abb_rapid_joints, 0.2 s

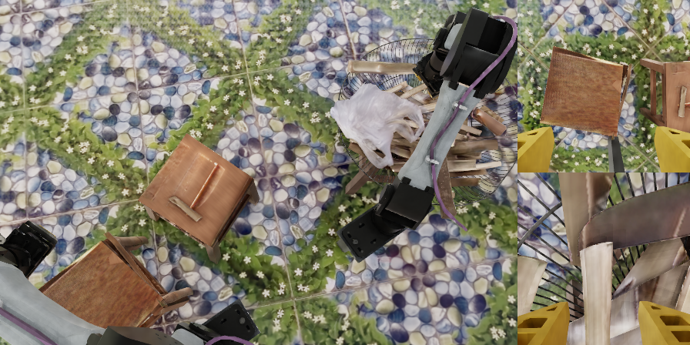R joints -57 148 91 -26 6 38, 233 -625 304, -2 -16 -99, -100 10 1, 42. L joints 29 90 79 -61 3 8, 302 392 616, 28 10 -96, 35 -94 1, 64. Camera 25 86 1348, 24 -16 -96, -55 -83 0
T_ROB_R: MoveAbsJ [-57.4,148.0,91.3,-26.2,5.9,37.9], vmax, fine, tool0;
T_ROB_R: g_MoveTo 42.1;
T_ROB_L: MoveAbsJ [29.2,90.3,78.5,-61.4,2.8,8.5], vmax, fine, tool0;
T_ROB_L: g_MoveTo 64.0;

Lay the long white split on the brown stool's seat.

T_ROB_R: MoveAbsJ [-57.4,151.3,93.2,-24.9,6.3,38.0], vmax, fine, tool0;
T_ROB_R: g_MoveTo 40.9;
T_ROB_L: g_MoveTo 63.9;
